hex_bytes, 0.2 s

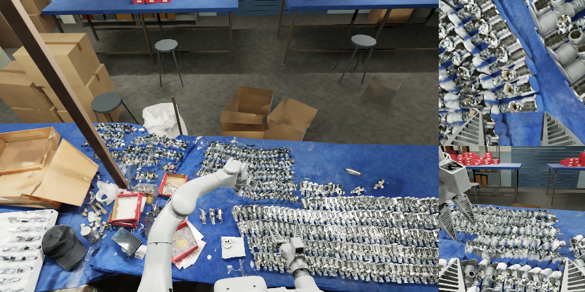R 271 1101 412, -6 36 93, 100 0 7, 119. L 97 1199 662, 13 97 22, -47 26 -84, 70. Camera 1301, -2 77 63, 100 3 0

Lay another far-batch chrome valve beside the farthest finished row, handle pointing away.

80080080080080080001E80080A8477EA80068865E
